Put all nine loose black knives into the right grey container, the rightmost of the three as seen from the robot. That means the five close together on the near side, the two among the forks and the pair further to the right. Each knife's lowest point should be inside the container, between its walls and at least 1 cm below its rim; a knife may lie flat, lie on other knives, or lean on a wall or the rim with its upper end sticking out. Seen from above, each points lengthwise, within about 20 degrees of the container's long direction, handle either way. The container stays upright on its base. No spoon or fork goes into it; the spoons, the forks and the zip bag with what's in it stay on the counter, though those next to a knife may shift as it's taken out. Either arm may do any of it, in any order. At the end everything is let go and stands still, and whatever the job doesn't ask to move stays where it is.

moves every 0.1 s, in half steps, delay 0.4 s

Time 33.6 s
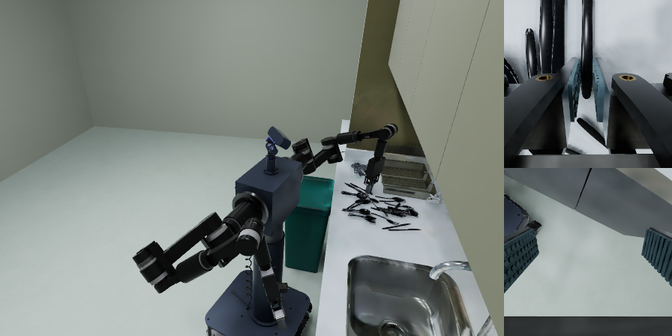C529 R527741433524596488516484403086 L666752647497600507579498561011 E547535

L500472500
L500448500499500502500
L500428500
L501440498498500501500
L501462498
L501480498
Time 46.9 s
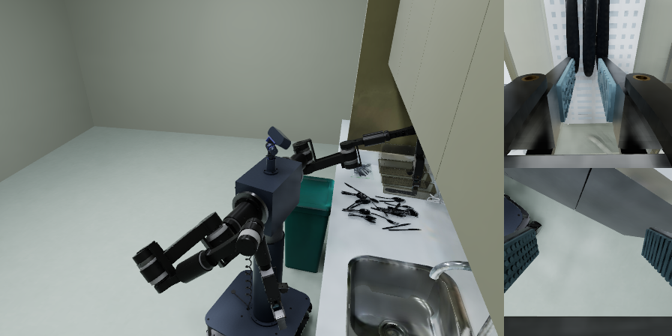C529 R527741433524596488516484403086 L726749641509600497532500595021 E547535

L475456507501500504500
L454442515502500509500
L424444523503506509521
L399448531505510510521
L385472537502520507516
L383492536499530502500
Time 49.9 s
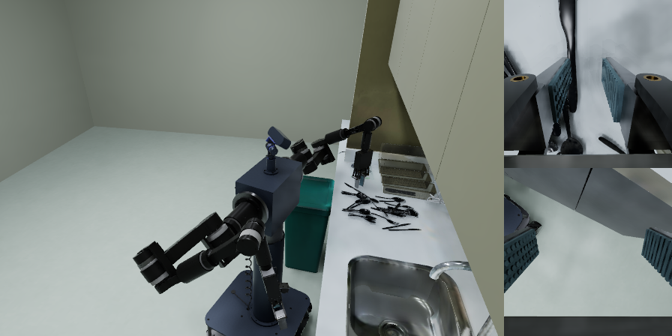C529 R528741433524596488517484403086 L655750655501600500585500553028 E547535

L509504505
L518502510
L519500512
L521500515
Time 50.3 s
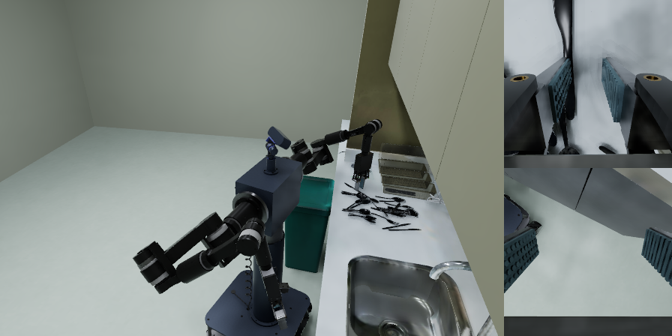C529 R528741433524596488517484403086 L655752655500600500585500553028 E547535

L512490508
L504480501
L484466510500500500513
L469454520500500500513
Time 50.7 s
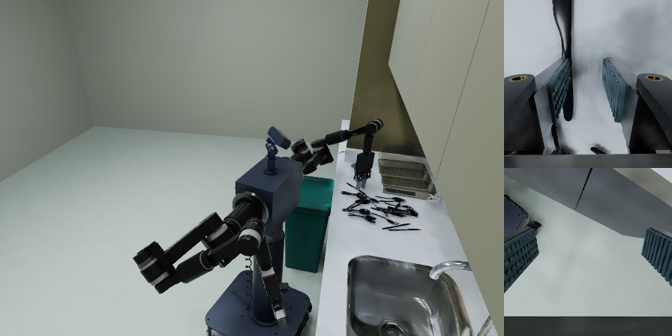C529 R528741433524596488517484403086 L658752657500600500585500553029 E547535

L459452525500500500510
L454458528
L466472521
L480482513
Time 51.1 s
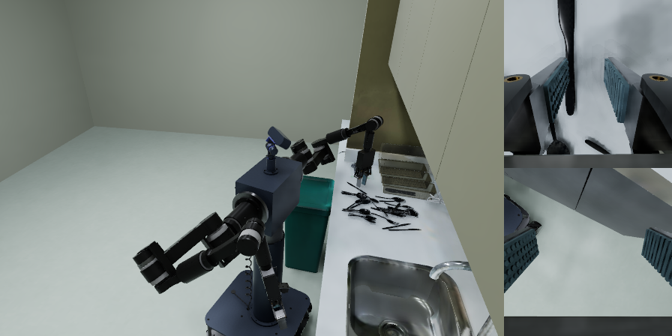C529 R527741433524596488517484403086 L656746659501600500585500553040 E547535

L492492506
hold
hold
hold
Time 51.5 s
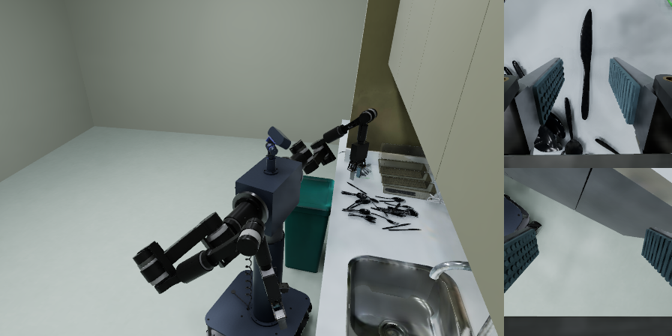C529 R528741433524596488517484403086 L649739664501600500585500553041 E547535

L512516481504502501481
L524532461508502502481
L531544451510502503488
L535552448511504503505
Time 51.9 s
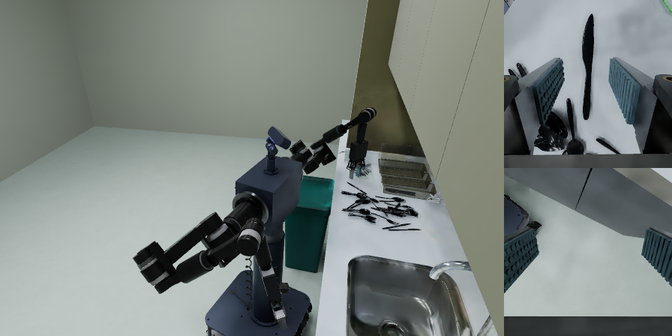C529 R528741433524596488517484403086 L649739664500600500585500553041 E547535

L521542465508504502500
L510532480504502501500
L507518492
L502512499
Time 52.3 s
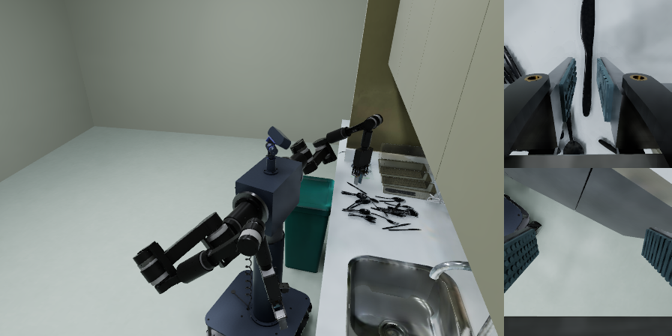C529 R528741433524596488517484403086 L654747655499600506586498551021 E547535

L500508500
L500506500
L500504500500500500489
L500502500500500500489
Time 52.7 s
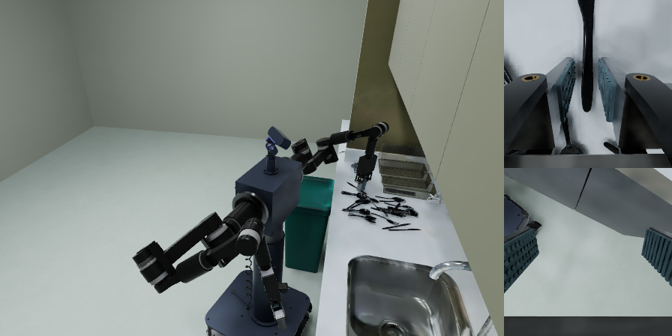C529 R527741433524596488516484403086 L656752651498600508586498550021 E547535

L500500500502500501492
L500494500
L500496500
hold
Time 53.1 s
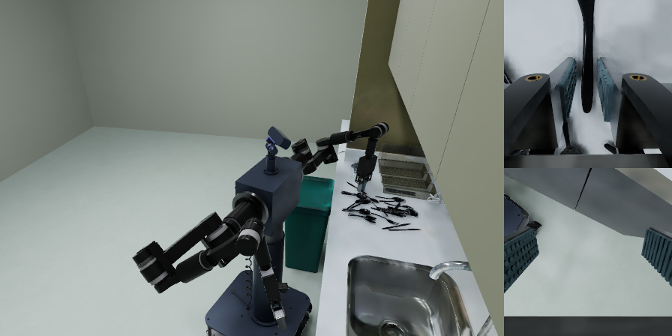C529 R527741433524596488516484403086 L656752651498600508587498550011 E547535

hold
hold
L500486500
L500474500498498501500
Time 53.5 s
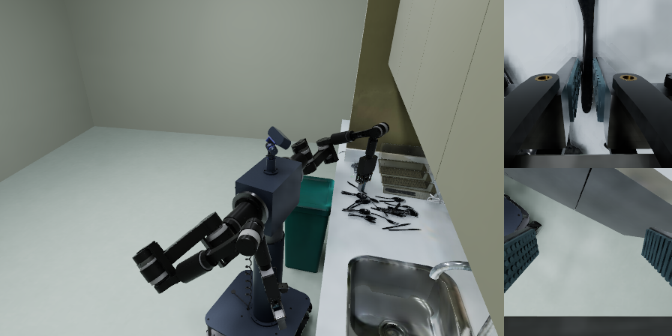C529 R527741433524596488516484403086 L656752651498600509587498550011 E547535

L500450500
L500432500499500502500
L501444498
L501462498
L500482500
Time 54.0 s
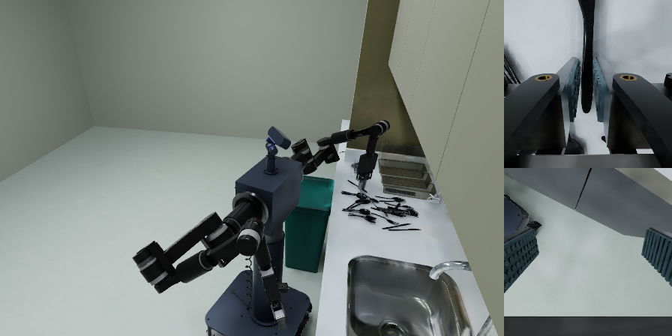C529 R527741433524596488516484403086 L656746652497600508586499551011 E547535

L500496500
hold
hold
L511496499498496499500
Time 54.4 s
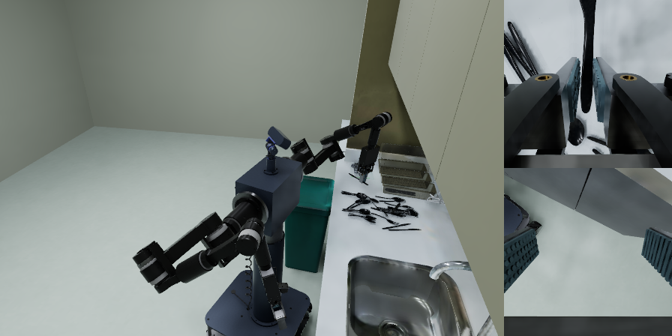C529 R527741433524596488516484403086 L656738651497600508586499551011 E547535

L523494499498492499500
L552488494496484499500
L575482493495476496500
L598482492495468496500
L615482491495462494500
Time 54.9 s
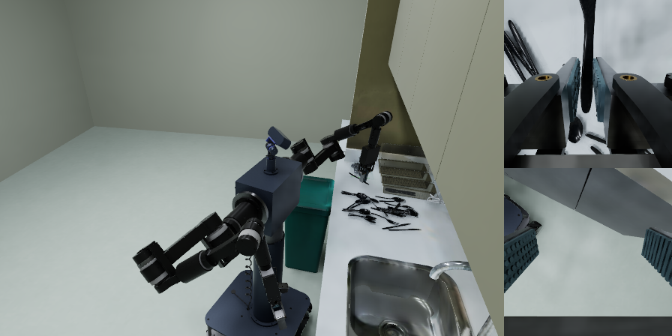C529 R527741433524596488516484403086 L658737651496600507585500553011 E547535

L622486490493460494500
L620492488493462494500
L622494489496460493500
L622494489496460493500
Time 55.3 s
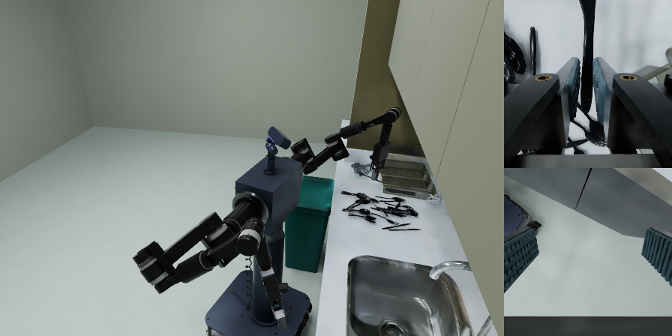C529 R527741433524596488517484403086 L678733650498600502570500571011 E547535

L610514489497464495500
L597532489501468498500
L554556493503482505500
L517572491503494509500
